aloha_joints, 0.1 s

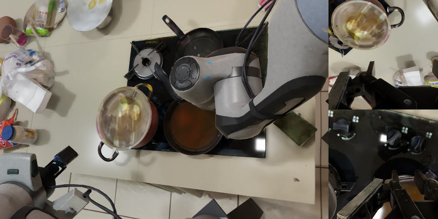R joints 38 -8 16 -153 2 143 -5, 245 -9 130, -1 -5 -100, -84 54 -2, 32. L joints 5 -63 6 -160 2 125 7, 346 389 402, 48 0 -88, -2 100 -1, 88. Camera -5 -6 963, 42 16 -90, -59 -70 -40
[0.082, -1.105, 0.111, -2.785, 0.029, 2.188, 0.127, 1.00, 0.657, -0.145, 0.277, -2.662, 0.028, 2.492, -0.095, 0.36]

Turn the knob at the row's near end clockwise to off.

[0.082, -1.105, 0.111, -2.785, 0.029, 2.188, 0.127, 1.00, 0.690, -0.229, 0.319, -2.771, 0.120, 2.559, 0.057, 0.37]
